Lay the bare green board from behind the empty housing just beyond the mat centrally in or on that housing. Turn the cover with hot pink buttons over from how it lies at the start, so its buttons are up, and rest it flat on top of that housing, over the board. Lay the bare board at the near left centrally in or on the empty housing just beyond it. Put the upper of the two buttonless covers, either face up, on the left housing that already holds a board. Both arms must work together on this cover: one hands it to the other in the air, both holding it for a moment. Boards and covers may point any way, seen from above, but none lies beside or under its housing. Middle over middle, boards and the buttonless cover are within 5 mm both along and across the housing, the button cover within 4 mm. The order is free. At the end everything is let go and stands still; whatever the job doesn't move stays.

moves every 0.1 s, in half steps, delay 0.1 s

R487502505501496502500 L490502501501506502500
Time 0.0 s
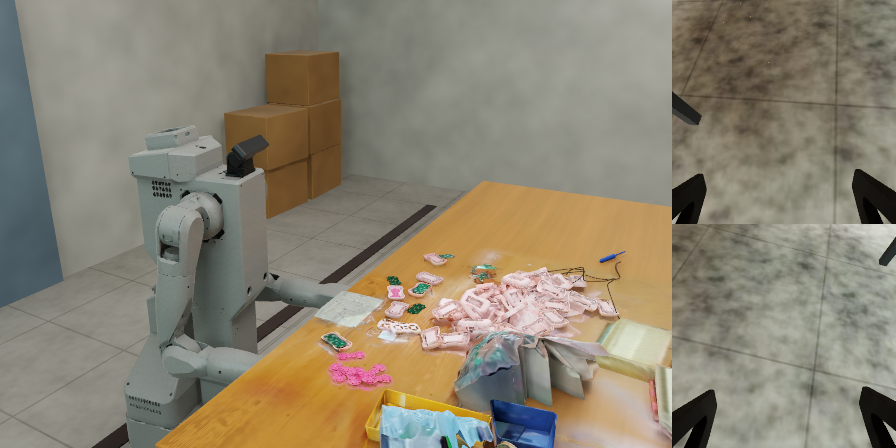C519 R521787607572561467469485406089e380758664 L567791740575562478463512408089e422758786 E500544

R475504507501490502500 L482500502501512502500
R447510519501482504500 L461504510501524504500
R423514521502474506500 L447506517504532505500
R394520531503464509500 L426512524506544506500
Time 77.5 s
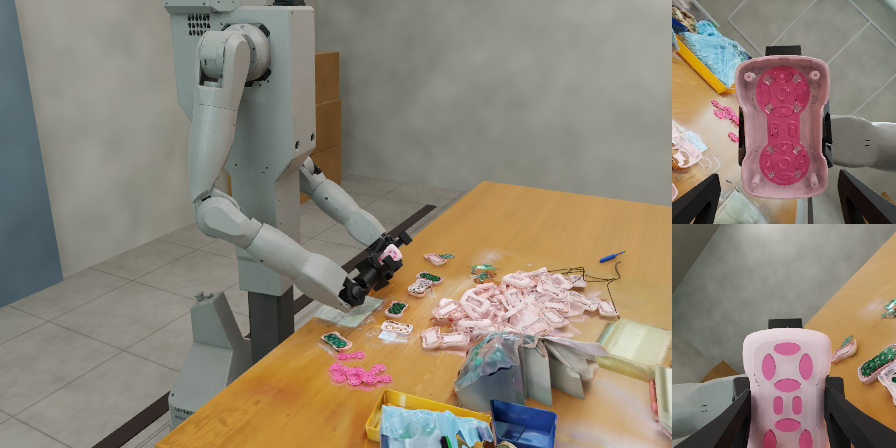C519 R541676673554479582564573477045e421629638 L538681678485482403434429524072e463631766 E500544

R494514472471490497500 L527498582
R495522468454484497500 L528498585e525490565
R500530464439478494500 L526498580e527488565
R503532461428474494500 L526502578
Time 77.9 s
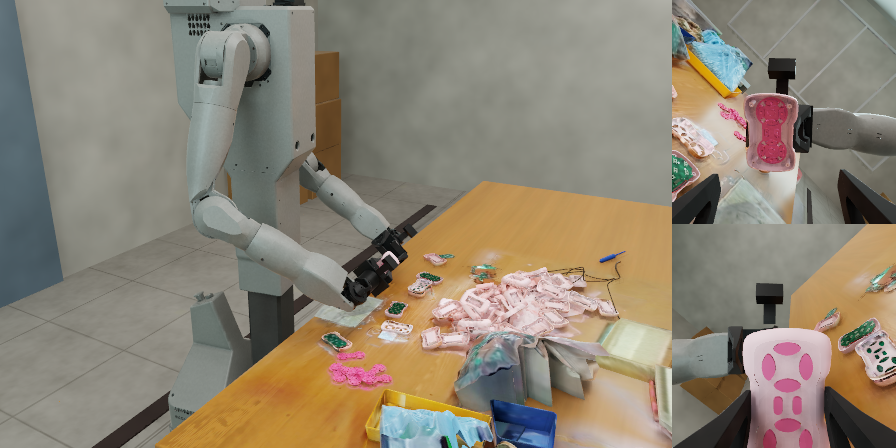C519 R539682669546499589567567466045e421627630 L544680692485481403434429524072e467630774 E500544

R504534458423472493500 L522498556
R504530458425472493500 L516494533
R503534461425472493500 L505494515e514492527
R502534463425472493500 L501496502e513492525
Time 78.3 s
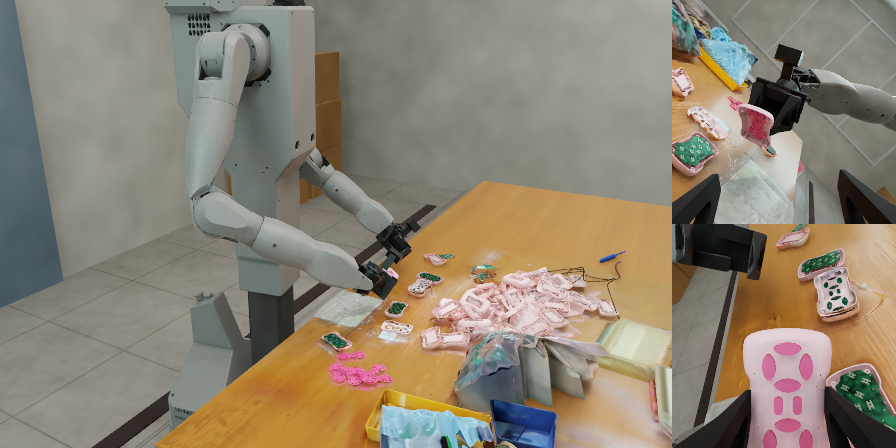C519 R539692662529547584577540451045e425622614 L548681704485483403433429523072e470629782 E500544

R504534464426472495500
R506532464426472495500 L505498507
R513526472436476493500 L506496504
R519524483447480494500
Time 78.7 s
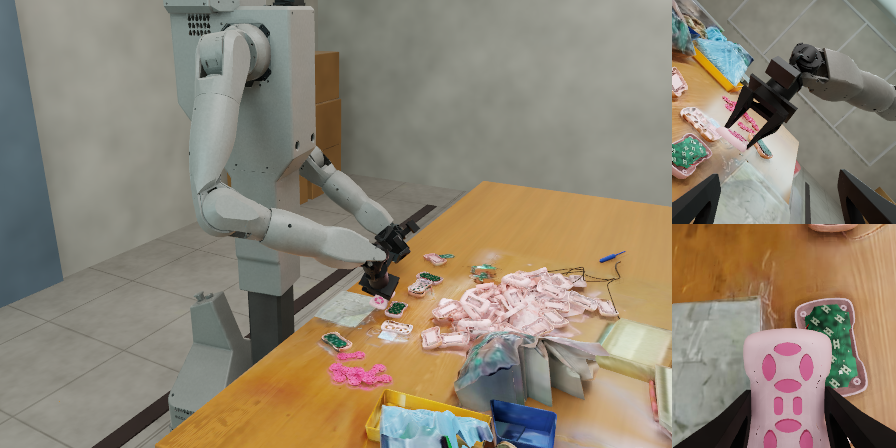C519 R537701655516584552588512454044e430617606 L547681703484482403434429524072e471628784 E500544

R525522498467488497500 Le510492517
R529518511482494498500 Le512490521
R526512520495498498500 L502500506
R522508515 L506498506
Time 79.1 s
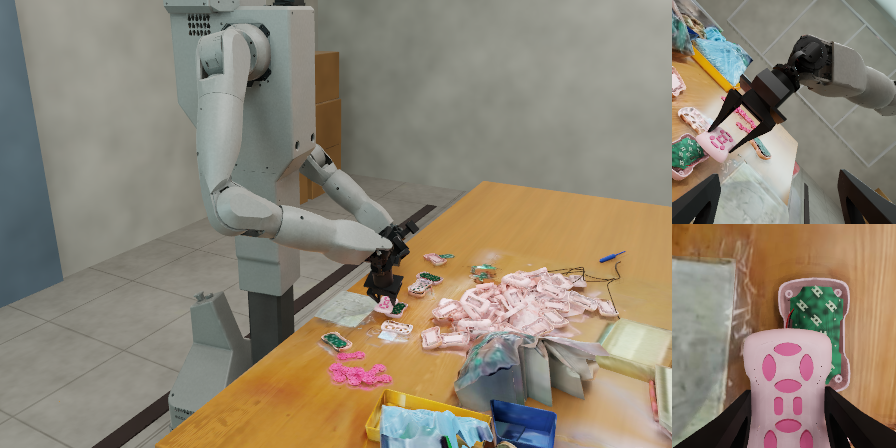C519 R541706655514593534592500460044e436617606 L546681702484482403434429524072e472628786 E500544

R511504513 L503496501
R505502507
R502500506 Le507494513
R503498503 Le508494512
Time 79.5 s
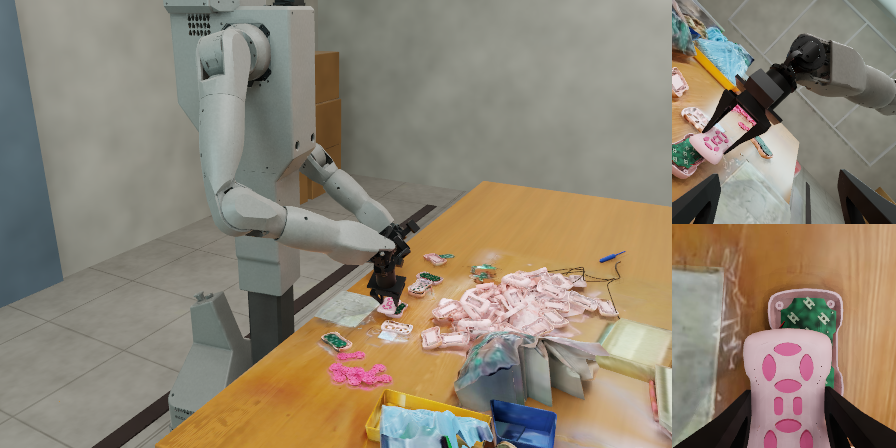C519 R543708656514593534592500460044e438618608 L547681703485482403434429524072e473627787 E500544

R503498503 L501498504
R503496503 L505496502
R503496503 L502496499
R503496503
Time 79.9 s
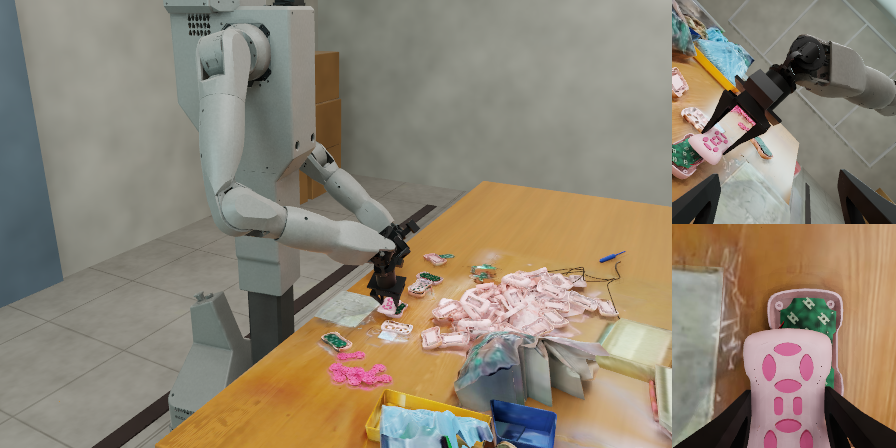C519 R543708656515593534592500460044e439618608 L547681703484482403434429524072e474627788 E500544

R503496503
R503496503
hold
hold
hold
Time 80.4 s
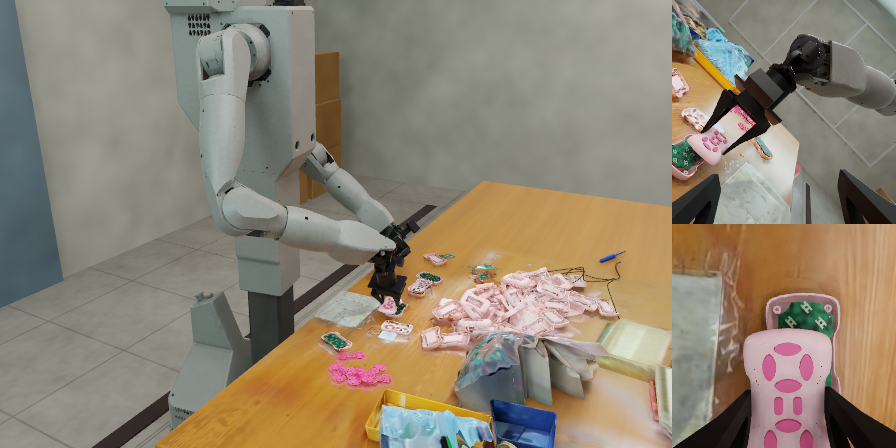C519 R543707657515593534592500460044e439618608 L547681703484482403434429524072e474627788 E500544

hold
R506504506
R515508514
R525510523
R531510527
R524504519
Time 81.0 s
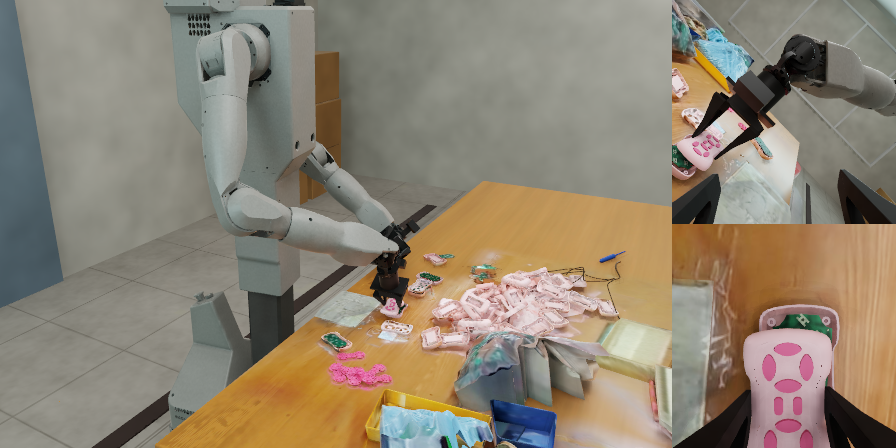C519 R546710659514593534592500460044e442619611 L547681703484482403434429524072e474627788 E500544

R512500510
R503498503
R499500496
R499498496
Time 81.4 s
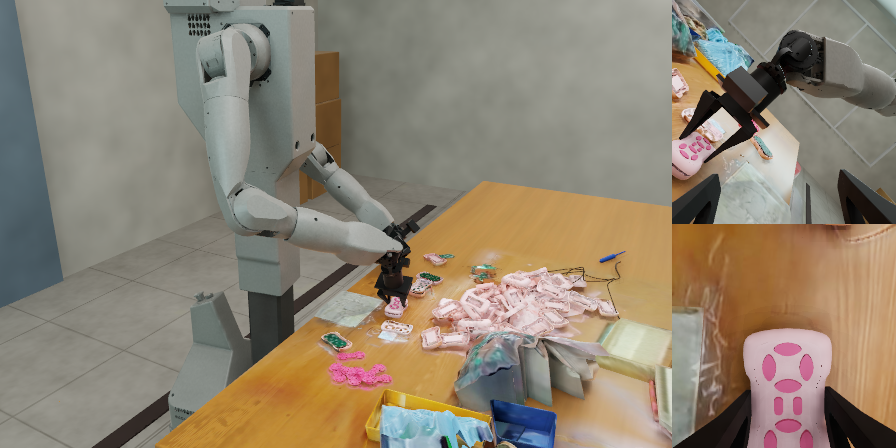C519 R549711662515593535592500460044e444620613 L547681703484482403434429524072e474627788 E500544

R499498496
hold
R499498498
hold
hold
R499498498
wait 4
R501496496
R499498492
R499498492
R500498494
R501496497
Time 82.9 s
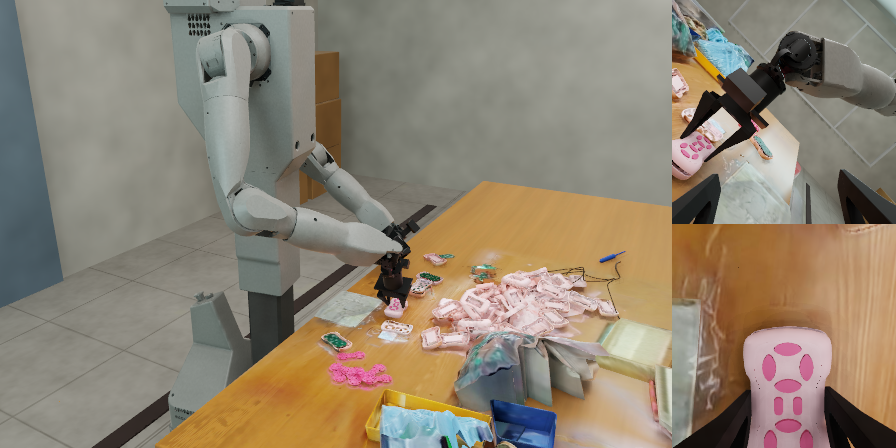C519 R548711661515593534592500460044e444620613 L547681703484482403434429524072e474627788 E500544

R502496499
R503494501
R503494501
R503496501
R503496501
R502494499
R503494501
R503496501
R503494501
R503494501
R503494501
R503496501
R503494501
R503494503502498499500
R504494505
R503494503502498499500
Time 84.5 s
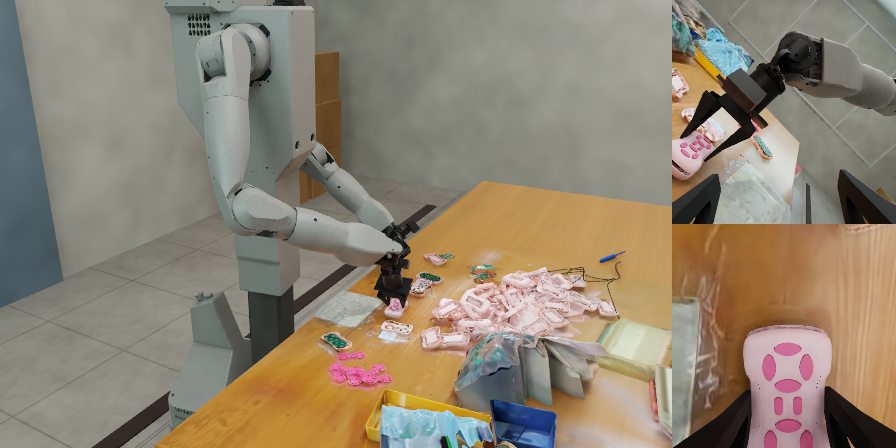C519 R548711661515593534592500461044e444619613 L547681703484482403434429524072e474627788 E500544

R503494503
R501494504
R501494502
R501494502
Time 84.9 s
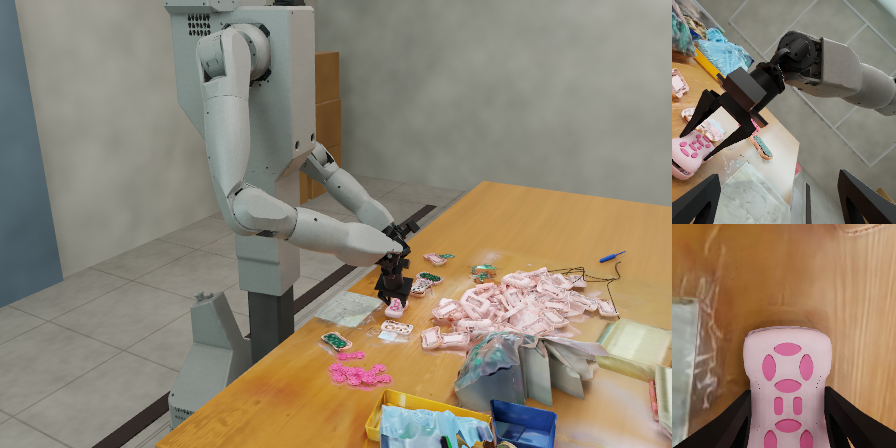C519 R549711661515593535592500461044e445619613 L547681703484482403434429524072e474627788 E500544

R501494502
R501496502
R503496501
R503496501
R503496501
R501496502
R501496502
R501496502
R501496502
R501496502500500500514
R501496502500500500512
R501496502500500500508
hold
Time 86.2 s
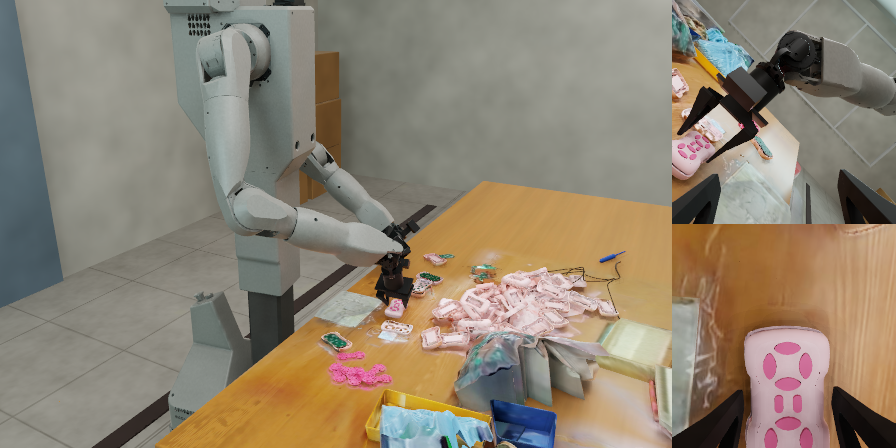C519 R549711661515593535592500462055e445619613 L547681703484482403434429524072e474627788 E500544

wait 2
R499486498
R499476496
R493452475
R487434458
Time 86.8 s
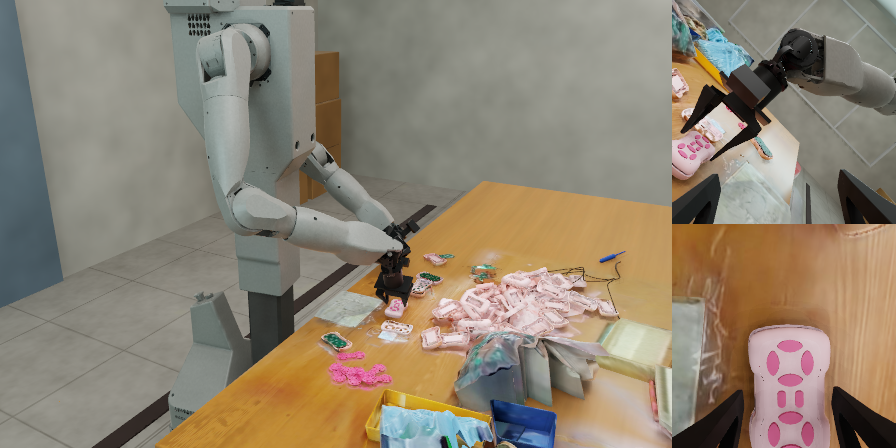C519 R548708661514593535593500462055e444618611 L547681703484482403434429524072e474627788 E500544

R477430436
R476432420
R476450432
R478468450
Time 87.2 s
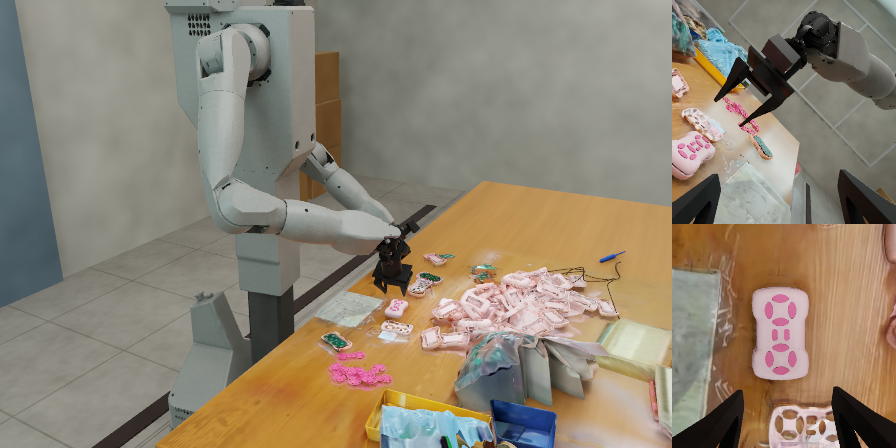C519 R546694649515593535593499462055e439613601 L547681703484482403434429524072e474627788 E500544

R486486478
R491494499
R494498506
R498498505
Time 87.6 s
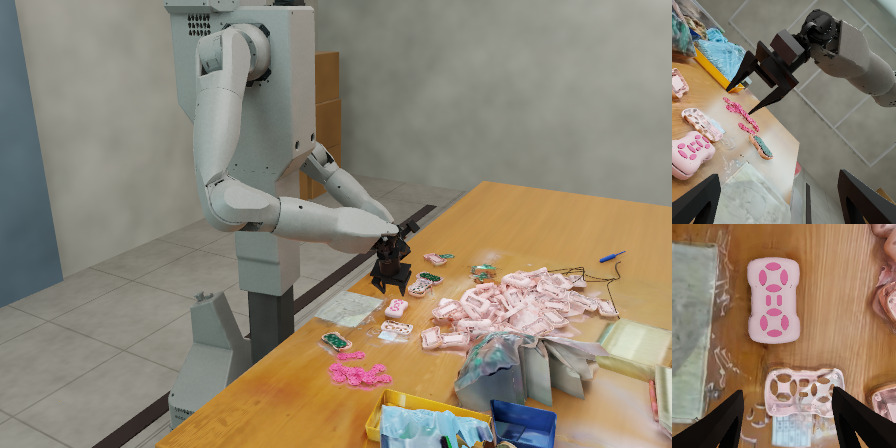C519 R544691643515593534592499461055e436611596 L547681703484482403434429524072e474627788 E500544

hold
hold
hold
hold
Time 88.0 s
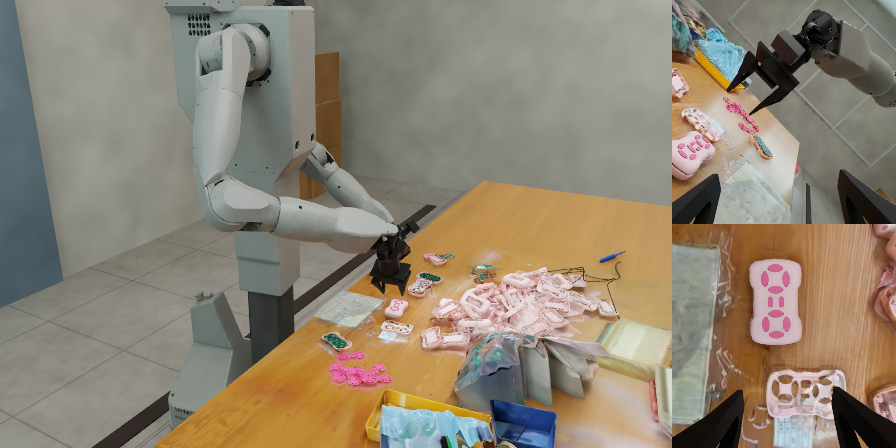C519 R544691643515593534592499461055e436611596 L547681703484482403434429524072e474627788 E500544

hold
hold
hold
hold
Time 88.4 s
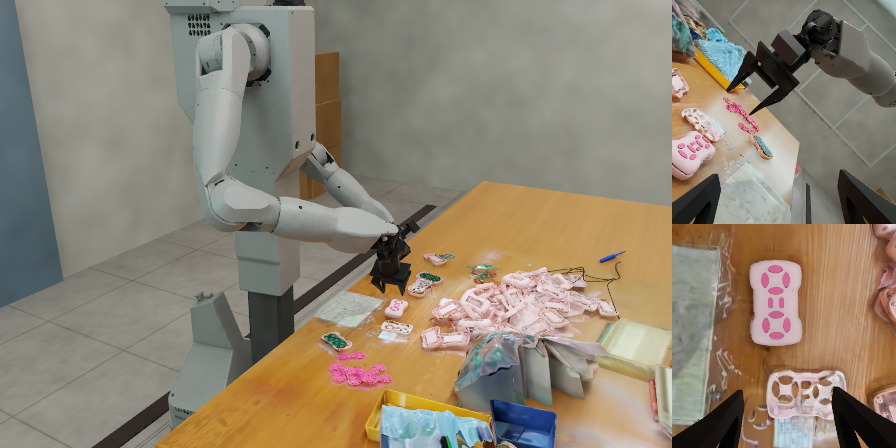C519 R544691644515593534592499461055e436611596 L547681703484482403434429524072e474627788 E500544

hold
hold
hold
hold
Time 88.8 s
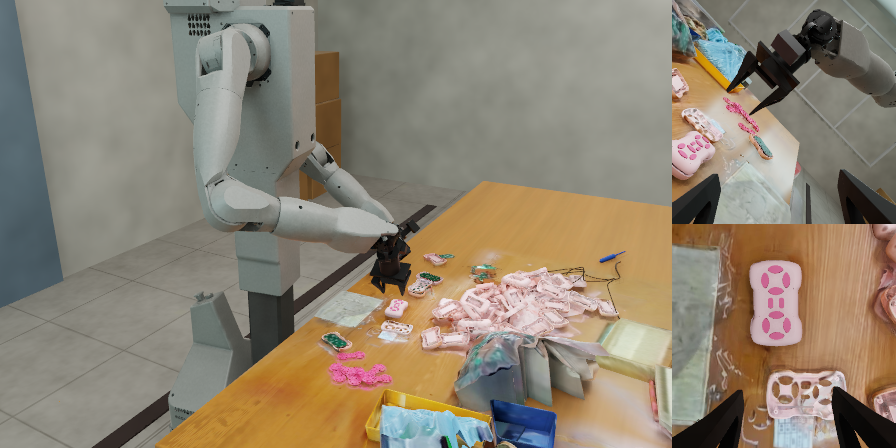C519 R544691644515593534592499461055e436611596 L547681703484482403434429524072e474627788 E500544

done
